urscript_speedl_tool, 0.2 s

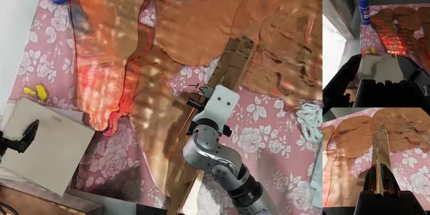R 118 775 180, 27 63 73, 88 15 -45, 9. L -283 683 120, 27 61 75, 94 -1 -33, 82. Camera 840, 0 98 20, 100 0 0

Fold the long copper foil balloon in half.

speedl(in_tool([-0.045, -0.023, 0.033, -0.10, -0.03, -0.14]), a=5) # right
rq_move(255) # right
speedl(in_tool([0.000, 0.000, 0.000, 0.00, 0.00, 0.00]), a=5) # left
rq_move(0) # left
